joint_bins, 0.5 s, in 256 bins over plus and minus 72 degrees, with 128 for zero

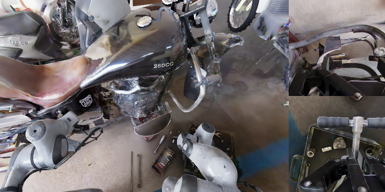R joints -26 -23 -2 -170 -1 144 68, 272 -400 121, -4 3 -100, 99 -10 -4, 15. L joints 3 -62 7 -160 3 126 5, 353 313 404, 48 0 -88, -1 100 0, 89. Camera -48 -56 1146, 64 -2 -76, -5 -100 -1

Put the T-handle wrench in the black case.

107 140 114 132 120 139 125 0 128 128 128 128 128 128 128 255
